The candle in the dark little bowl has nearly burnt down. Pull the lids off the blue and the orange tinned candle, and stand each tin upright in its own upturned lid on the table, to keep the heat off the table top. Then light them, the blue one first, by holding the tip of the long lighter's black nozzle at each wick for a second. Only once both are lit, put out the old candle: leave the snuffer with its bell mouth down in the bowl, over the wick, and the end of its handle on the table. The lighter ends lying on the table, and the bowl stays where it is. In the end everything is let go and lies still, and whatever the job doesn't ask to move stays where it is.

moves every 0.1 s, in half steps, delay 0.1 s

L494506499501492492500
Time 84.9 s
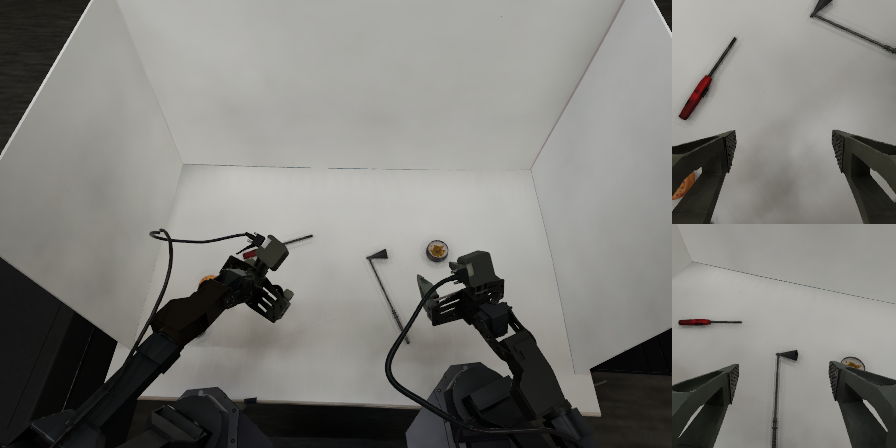C558 R546690341465550580407494463069 L465706340529585545424492565069

L486514497499482486500
L466528494502458466500
L452540495501438450500
L434554493504416438500
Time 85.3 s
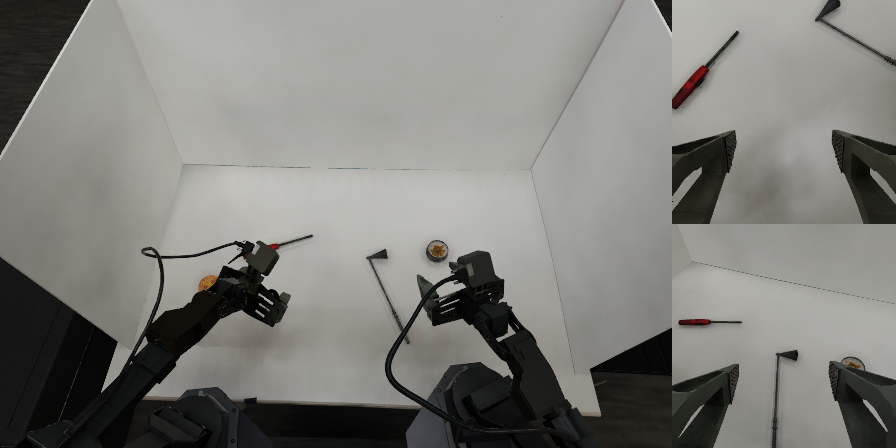C558 R546690341465550580407494463069 L461711338533580550413505549069

L423564490505404434500
L419570490504402440500
L413574487501404448500
L413576485498410464500
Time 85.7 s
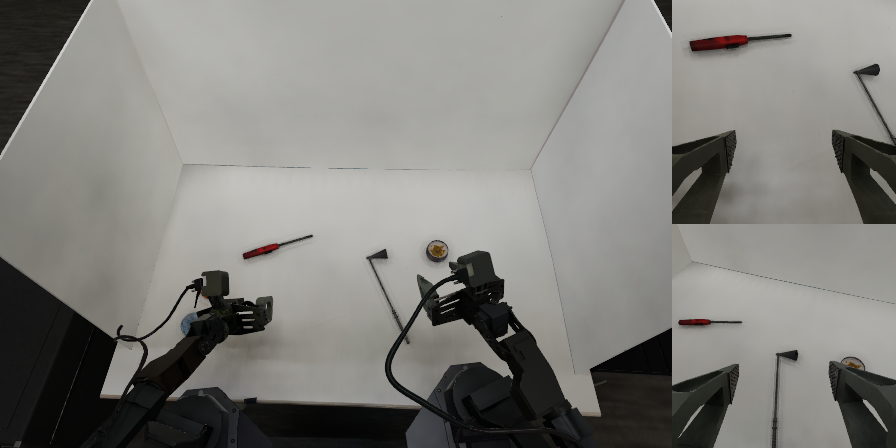C558 R546690341465550579407494463069 L448723336525567570409540495069

L411580483494414477500
L412582479488420497500
L412584475485424512500
L410582475486432537500
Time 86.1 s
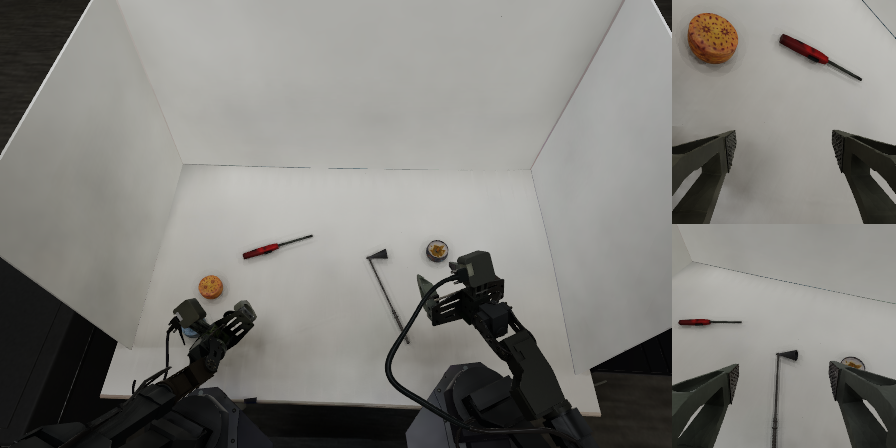C558 R546690341465550579407494463069 L433737334494569572426545450069

L408580474486438557500
L415568483492448576500
L421560488499456584500
L435548491502468573500
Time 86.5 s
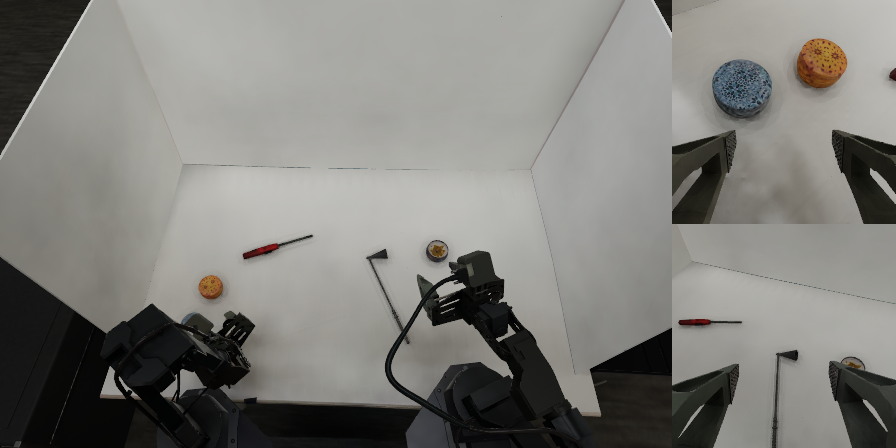C558 R546690341465550579407494463069 L418751330444560557435511425069

L444538496506478555500
L462522500507486531500
L478508500505492515500
L486500499504494504500
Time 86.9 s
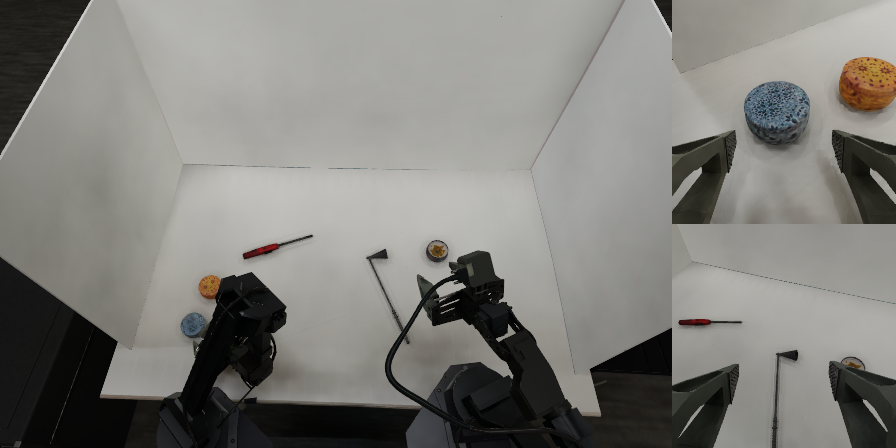C558 R546690341465550579407494463069 L412756330427543553440498420069

L490496499
L494496497
L494496497
L494496497
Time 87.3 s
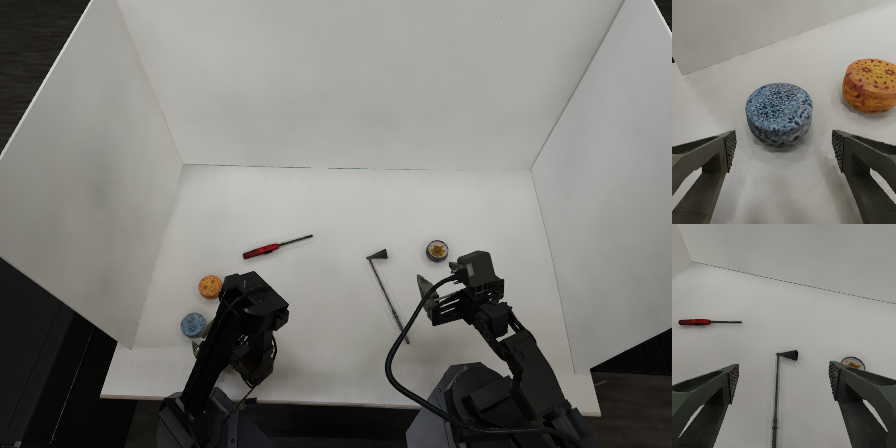C558 R546690341465550579407494463069 L411756330426542553441498420069

L494496497
L496498498
hold
hold
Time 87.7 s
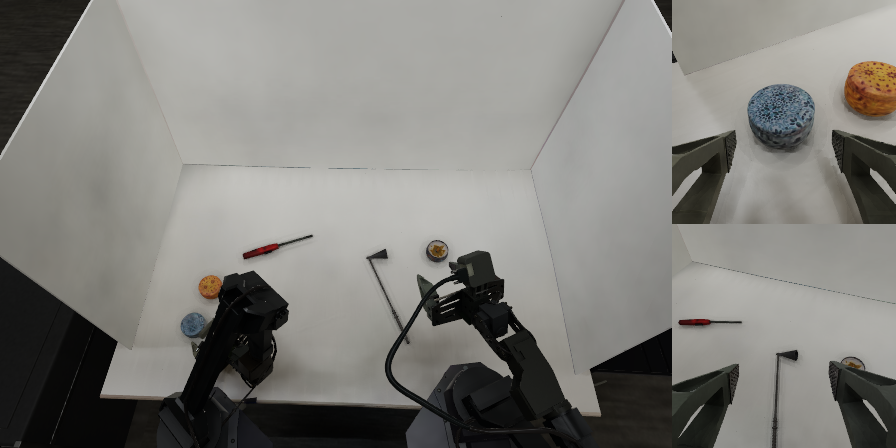C558 R546690341465550579407494463069 L411756330426542553442498419069

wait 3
L496500502
L493504505
L485512510498502502500
L476520516
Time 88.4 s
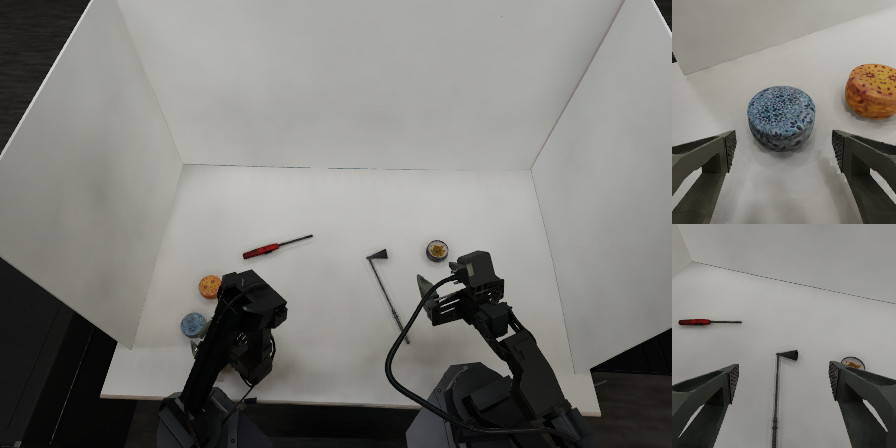C558 R546690341465550579407494463069 L409757331426542553442499419069

L470526521
L467530525
L471530525
L473530523
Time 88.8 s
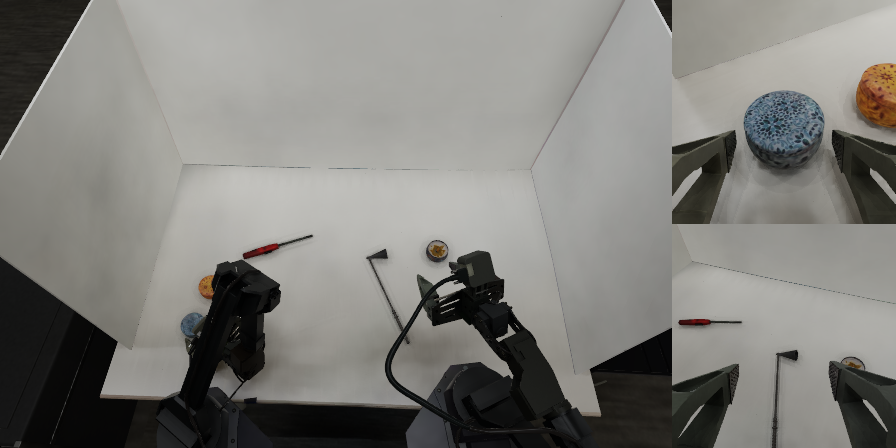C558 R546690341465550579407494463069 L404760334426542552442498419069

L482522518500502498500
L489516513
L497510508
L502508504
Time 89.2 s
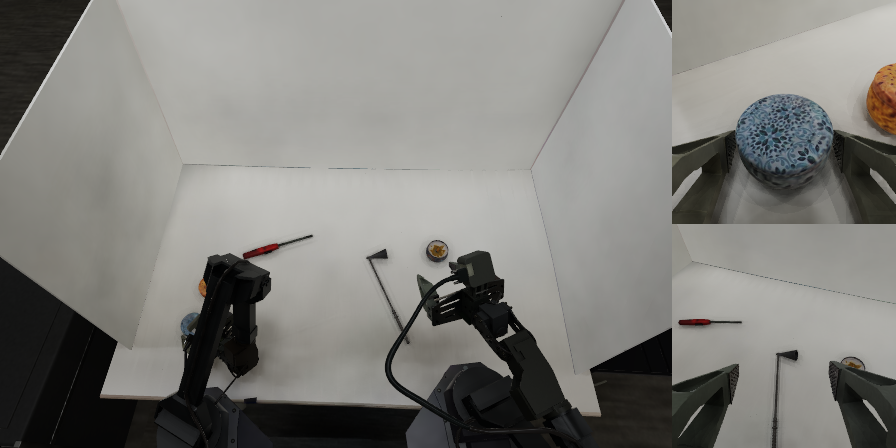C558 R546690341465550579407494463069 L401763337426542552442499419069

L502506502
L502504502
L502504502
L502504502
hold
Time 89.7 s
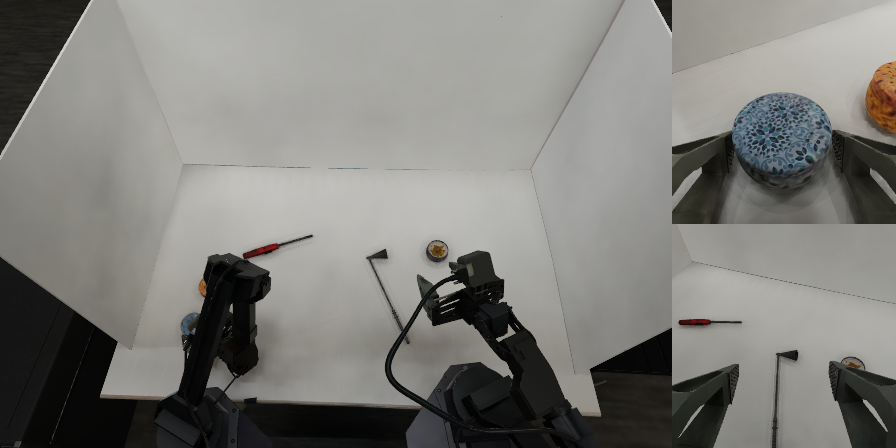C558 R546690341465550579407494463069 L401764337426542553441499419069

hold
hold
hold
R494502503507494493500 L500500500500500500476
R489502507512486485500 L500500500500500500476
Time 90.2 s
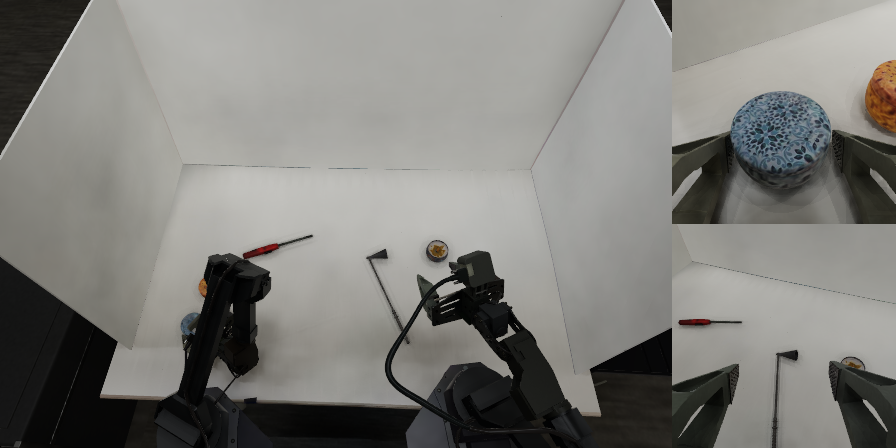C558 R546690341466549580407496463069 L401764337426542553441499419063

R472506513528470467500 L500500500500500500483
R460512520539458450500 L500500500500500500483
R441516526553442431500 L500496500500500500483
R433520529563436418500 L500494500
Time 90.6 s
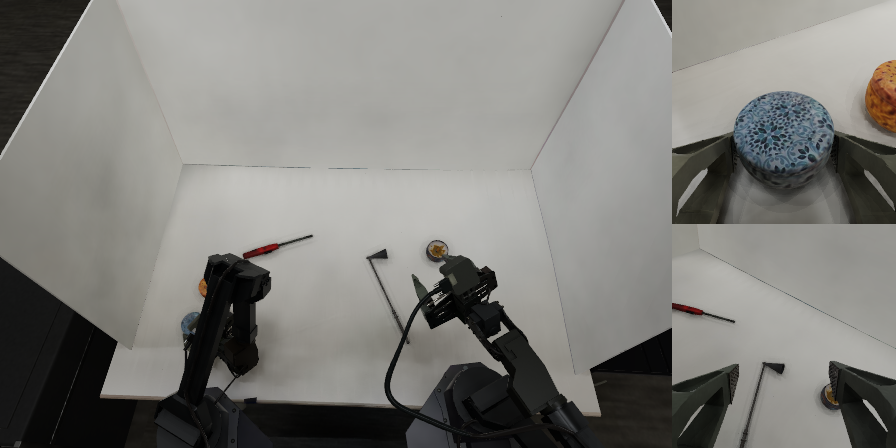C558 R540691344460542582422532446069 L401764337426542553441499419063

R430522533567436416500 L502480500
R426520533569436417500 L504464500498502500490
R426522531567436420500 L515448506498516498490
R426520531566438426500 L525438507499528494490
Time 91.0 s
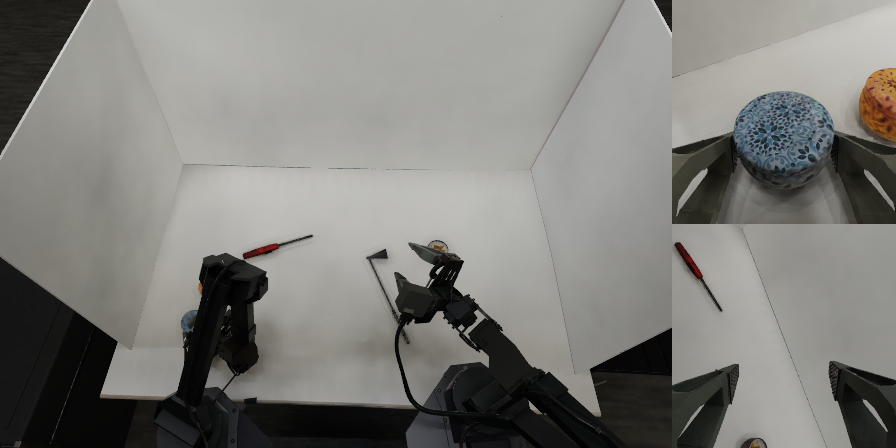C558 R528695351447532579479585452069 L402760338428543554440499420063

R432522533565440436500 L547438515501546486490
R432516533564440444500 L566442521504558480490
R430508537567440455500 L580450524509562471490
R428504535568438461500 L584454525512560465490
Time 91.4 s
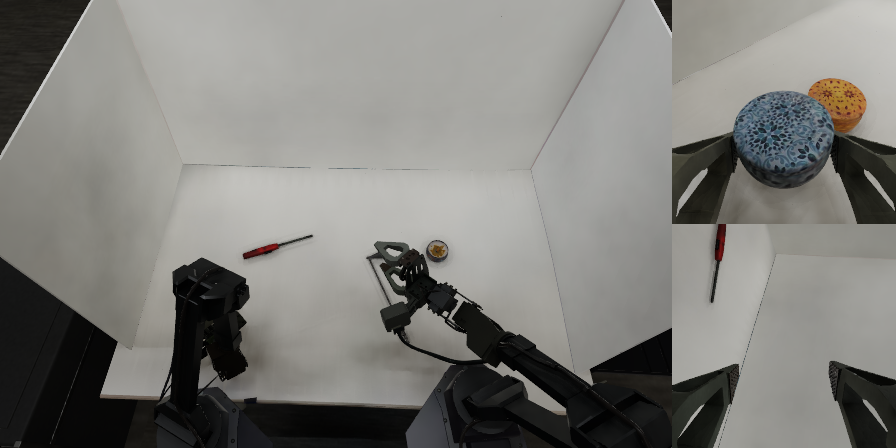C558 R516700356431527568529595492069 L413750342454549574418510443063

R428506535569436473500 L584456525516556461490
R430504535570434481500 L586458525516552461490
R430504533575434494500 L588458525518550462490
R430504531578434502500 L590458525518550462490
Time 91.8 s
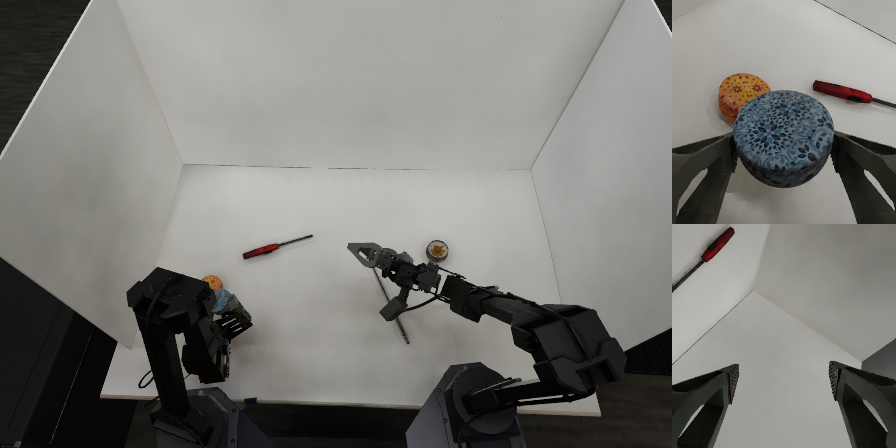C558 R504704363412515545537581546069 L427744347492548588410535473063

R435502529579436514500 L590456525518550464490
R437502526580436522500 L590454525518552464490
R444500516570448525500 L592452528518556466490
R453498511558458524500 L591450532519558468490
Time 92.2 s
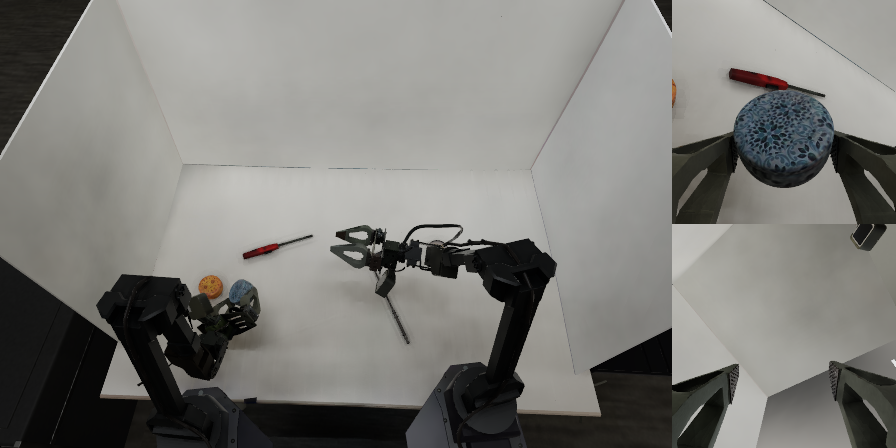C558 R493707368401493511506550586069 L443738351529538588418558502063

R466494502537474516500 L591450532523564474490
R471490493521484510500 L591450532524568478490
R479484490512492505500 L590454527526576485490
R485480492508496503500 L590456525529584489490
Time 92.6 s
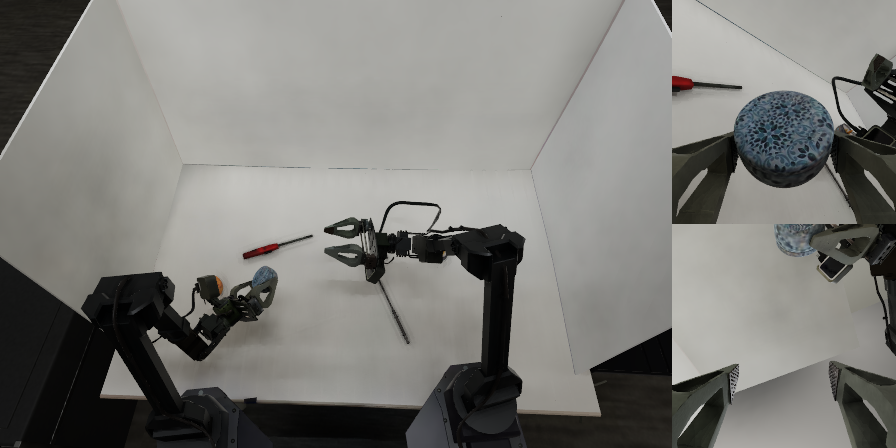C558 R489709369401486499494537593069 L459730356566521572437567539063

R491480493508496503500 L588456525536594502490
R492480495508498503500 L586458523543600511490
R492480495506498503500 L575464518546594519490
R492478495506498503500 L567468513546586523490
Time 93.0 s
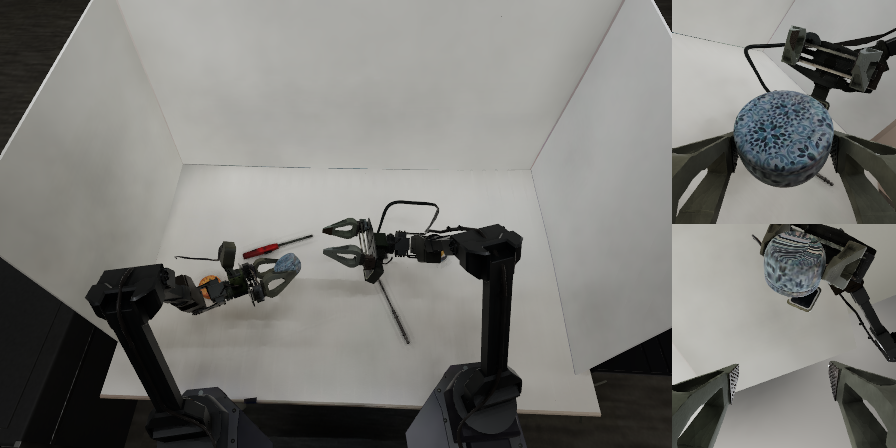C558 R488709369401486499494536593069 L471724359593512535465556575063

R494480497 L551476509536562520490
R496480498 L535482508527542515490
R498486500 L519486508517522508490
R500490500 L509488509510510503490
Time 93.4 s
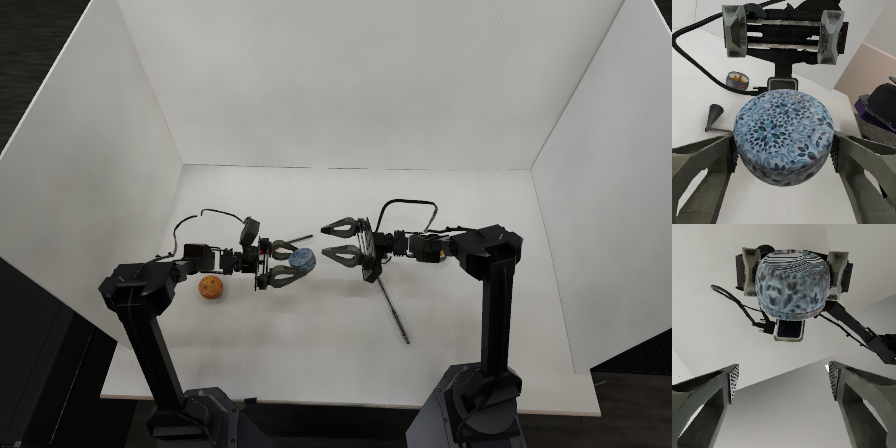C558 R488708368401485498492535593069 L478722360598519503490538592063

R500496500 L505488507506504501490
L505488507
L505488509
L505488509
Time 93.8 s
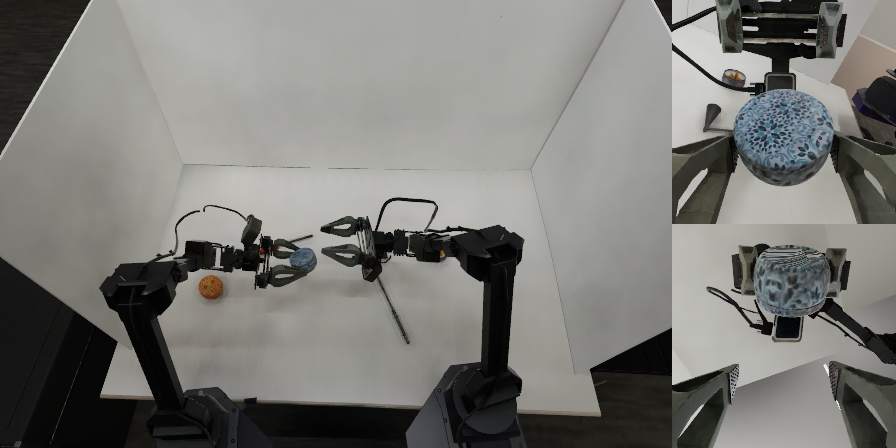C558 R487707368401485497492534594069 L479722360598520501492536593063

L506490505
L504492502
L502492502
L500494502
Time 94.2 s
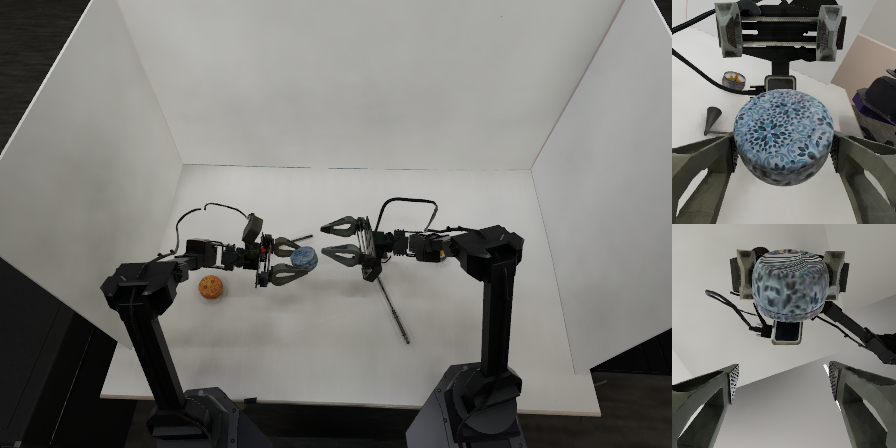C558 R487707368401485497492534594069 L479721361598520500493535593063

L500494502
L500496502
L500496502
hold
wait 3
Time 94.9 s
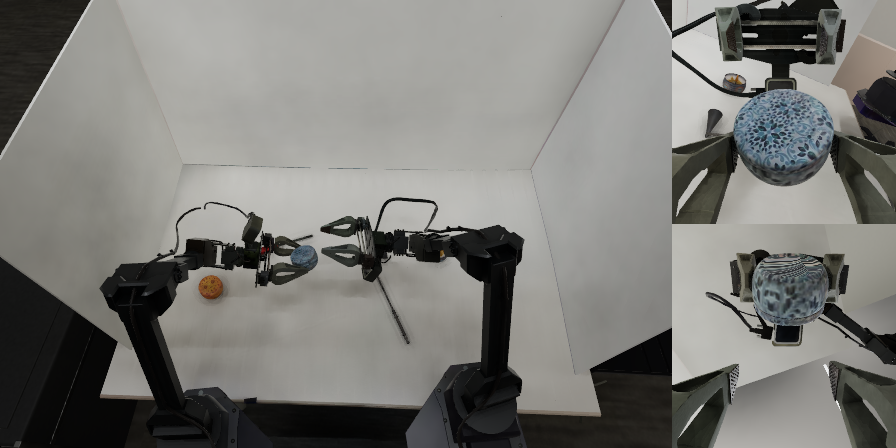C558 R487707368401485498493534594069 L479720361598520501493535594063

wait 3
R494502499
R490506499
R479512494
R471522493
R461530490
R455536489
